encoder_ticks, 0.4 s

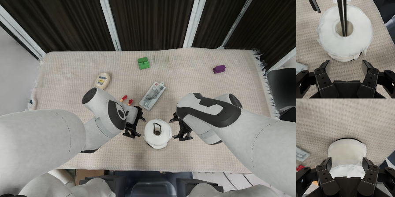R joints 30 -10 -18 -166 55 145 -3, 302 -105 106, -9 51 -85, -98 -21 -3, 63. L joints -34 -7 10 -162 -59 148 89, 304 54 102, -11 -47 -88, -97 25 -2, 63. Camera 118 -14 888, 40 4 -92, 4 -100 -3
2393,1932,1847,164,2673,3693,2009,63,1661,1972,2165,202,1381,3726,3058,63

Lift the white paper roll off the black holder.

2452,2029,1870,202,2785,3721,1964,63,1617,2067,2129,252,1293,3756,3084,63
